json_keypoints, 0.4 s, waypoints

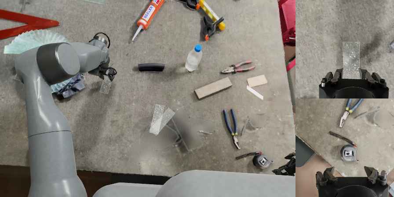R 185 -481 142, 0 0 -100, 70 -72 0, 80. L 557 273 31, 0 0 -100, 19 98 0, 43. Camera 112 42 1087, 32 2 -95, 6 -100 0
{"right": {"points": [184.9, -481.7, 262.0, 150.1, -445.4, 142.2, 219.5, -517.0, 141.8]}, "left": {"points": [556.7, 272.9, 150.9, 562.7, 303.6, 30.8, 551.0, 242.0, 30.9]}}

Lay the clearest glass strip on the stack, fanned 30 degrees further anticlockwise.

{"right": {"points": [184.9, -481.8, 261.9, 149.9, -445.1, 142.1, 219.7, -517.3, 141.7]}, "left": {"points": [525.5, 239.6, 212.6, 530.0, 263.9, 92.6, 520.9, 215.0, 92.6]}}
